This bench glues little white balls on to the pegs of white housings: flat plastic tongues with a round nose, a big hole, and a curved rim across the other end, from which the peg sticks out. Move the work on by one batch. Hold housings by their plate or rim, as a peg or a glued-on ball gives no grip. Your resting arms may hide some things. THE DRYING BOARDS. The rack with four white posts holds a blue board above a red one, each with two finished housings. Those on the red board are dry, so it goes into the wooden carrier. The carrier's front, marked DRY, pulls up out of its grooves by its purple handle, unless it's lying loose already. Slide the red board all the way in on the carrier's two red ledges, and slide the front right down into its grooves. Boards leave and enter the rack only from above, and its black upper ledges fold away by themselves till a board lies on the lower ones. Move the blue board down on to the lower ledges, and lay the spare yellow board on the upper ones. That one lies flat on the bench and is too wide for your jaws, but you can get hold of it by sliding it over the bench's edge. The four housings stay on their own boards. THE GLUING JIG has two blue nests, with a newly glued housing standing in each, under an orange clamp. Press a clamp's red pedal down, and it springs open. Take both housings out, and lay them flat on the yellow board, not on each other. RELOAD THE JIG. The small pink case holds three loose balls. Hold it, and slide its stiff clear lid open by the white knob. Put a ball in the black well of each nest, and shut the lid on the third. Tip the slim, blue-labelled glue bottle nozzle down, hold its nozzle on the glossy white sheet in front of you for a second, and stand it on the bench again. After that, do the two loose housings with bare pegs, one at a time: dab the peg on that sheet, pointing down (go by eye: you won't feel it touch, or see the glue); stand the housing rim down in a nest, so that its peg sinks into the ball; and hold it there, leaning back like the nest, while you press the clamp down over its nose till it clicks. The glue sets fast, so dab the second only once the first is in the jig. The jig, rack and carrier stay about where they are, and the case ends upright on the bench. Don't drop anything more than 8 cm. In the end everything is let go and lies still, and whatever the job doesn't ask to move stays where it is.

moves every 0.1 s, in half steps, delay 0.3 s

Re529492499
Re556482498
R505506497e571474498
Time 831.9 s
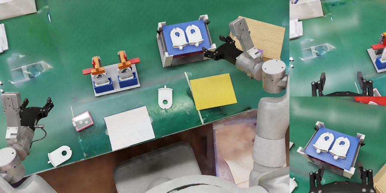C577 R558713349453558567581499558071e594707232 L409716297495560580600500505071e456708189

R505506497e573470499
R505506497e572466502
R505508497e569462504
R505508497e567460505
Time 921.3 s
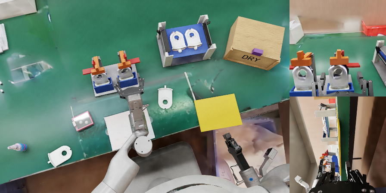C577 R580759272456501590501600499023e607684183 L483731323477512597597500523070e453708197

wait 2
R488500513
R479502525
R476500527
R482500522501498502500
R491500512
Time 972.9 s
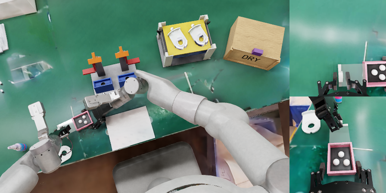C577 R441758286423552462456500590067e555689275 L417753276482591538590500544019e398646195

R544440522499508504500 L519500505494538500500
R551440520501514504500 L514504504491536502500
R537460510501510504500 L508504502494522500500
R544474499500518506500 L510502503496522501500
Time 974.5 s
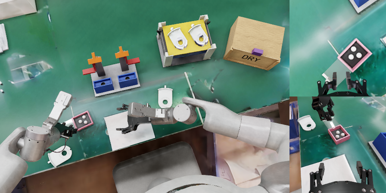C577 R474744285411545503503499600070e608693260 L426747279505595530594505466021e398641198

R549482496500526506500 L511504499493526502500
R551488489499524504500 L510504501494524500500
R525490492499512504500 L510504503494528500500
R506492500 L514504504491536502500
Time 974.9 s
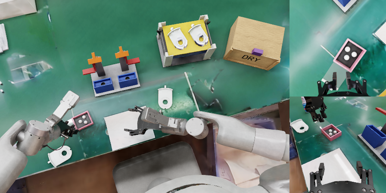C577 R484742284411541519521499598070e617691252 L428747280510596525586505449021e398639202

R498490508 L515502506491540504500
R498490508 L515502506493540504500
R498490508 L513504506493538502500
R498490508 L514504504491538502500
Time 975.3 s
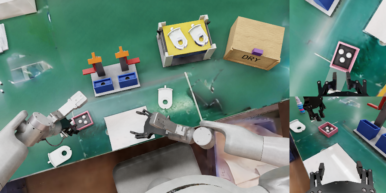C577 R489741281412541525528500596070e622689247 L430747281513597519574503433021e399637208

R498490508 L508510502493526502500
R498490508 L506514502496512501500e505516512
R498492506 L503516495496506501500e499520502
R499496504 L508516494498504499500
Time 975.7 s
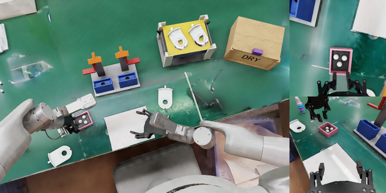C577 R489741282412541525528500596070e622689247 L433747283516598511552501415021e402635217

R499496504 L507516496498506499500
L507516498498506499500
L505514495
L502510492
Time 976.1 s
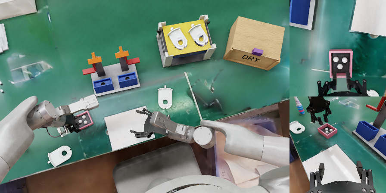C577 R489741282412540526528500596070e622689247 L434750284516598508546500411021e402637219

L502506492
L502506492
L502506492
L502506492
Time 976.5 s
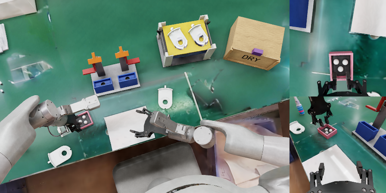C577 R489740283412540526528500596070e622689247 L435751284516598508544500410021e403637220

L502506492
L502506492
L502504494
L501502496
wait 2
L500504500
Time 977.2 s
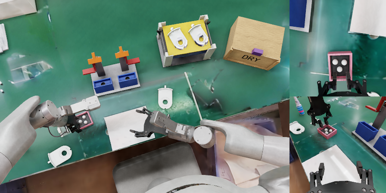C577 R489740283412540526528500596070e622689248 L435751284516598508544500410021e403638220

L498508501
L497512503
L497508503
L499508504
L499510504
L501512504
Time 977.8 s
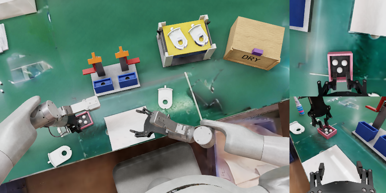C577 R489740283412540526528500596070e622689248 L435753284516598507544499410021e403639221

L499506502
L501506502
L501508504
L501512504
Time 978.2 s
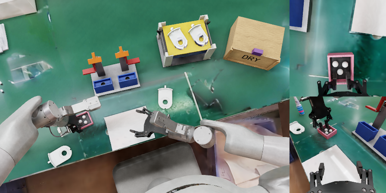C577 R489740283412540526528500596070e622689248 L435755284516598507544499410021e404639222

L501508504
L501506504
L501508504
L503510505
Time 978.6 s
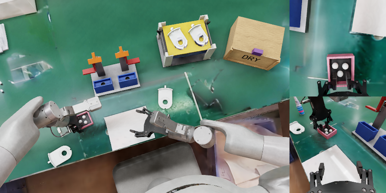C577 R489740283412540526528500596070e622689248 L435757284516598507544499410021e404641223

L503506505
L500502506
hold
L500500500
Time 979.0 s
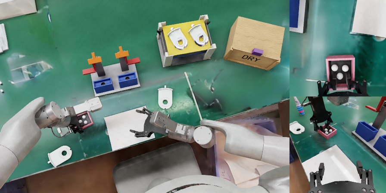C577 R489740283412540526528500596070e622689248 L435759284516599507544499410021e404642223

hold
hold
hold
hold
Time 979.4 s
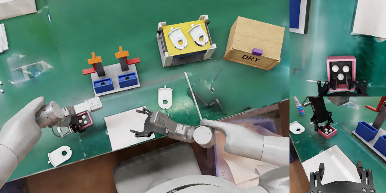C577 R489740283412540526528500596070e622689248 L435759284516598507544499410021e405642224

L500500500500500500488
L500500500500500500488
L499500502500500500492
hold
hold
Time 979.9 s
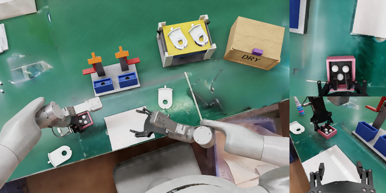C577 R489740283412540526528500596070e622689248 L435759284516598507544499410017e405642224

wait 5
L496472501
L493446502500496500500
L511450521504482501500
L533470538507470498500
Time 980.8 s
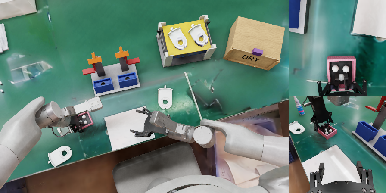C577 R489740283412540526528500596070e622689248 L435758284516598507544499410011e404641223

L550484544507466496500
L553490543507462498500
L557490542507464498500
L558490540505464495500
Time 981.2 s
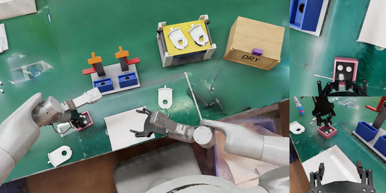C577 R489740283412540526528500596070e622689248 L438750289515598512558501418011e404640222

L555490542505464495500
L555490543507464496500
L555490542507462496500
L558492540505462495500
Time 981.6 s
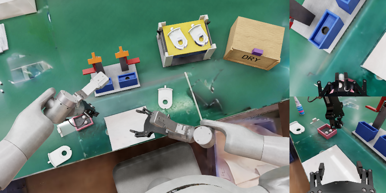C577 R489740283412540526528500596070e622689248 L448748299512597521578504438011e406647225

L557492542505464495500e530524537
L555490543507464496500e532516542
L548488546509464498500
L552490545507464498500
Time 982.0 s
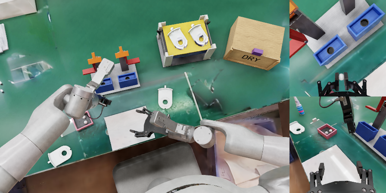C577 R489740283412540526528500596070e622689248 L459746308508596528593504463011e410655230

L553492543505462497500
L555490543507462496500
L551490540507464496500
L545492535505470497500
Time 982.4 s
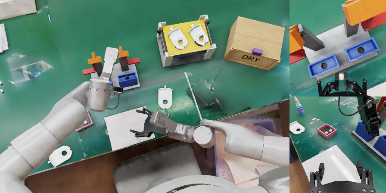C577 R489740283412540526528500596070e622689248 L469744317500594535599503490011e418659238

L534494528502478499500
L525504521502484499500
L518512517502486499500
L513514512501490498500e523496516
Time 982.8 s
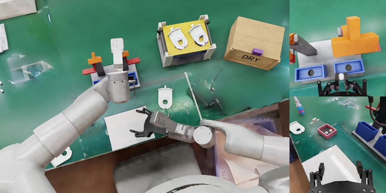C577 R489740283412540526528500596070e622689248 L478742325493592538599501514011e427664245

L506514508e513492514
L498512506
L497514503
L498514501
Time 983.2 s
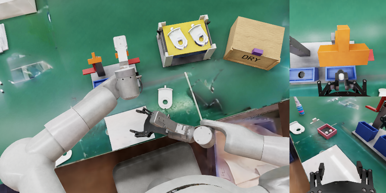C577 R489740283412540526528500596070e622689248 L482744328492592538597499523011e432665248

L498514499
L499514498
L499514498
L499510498
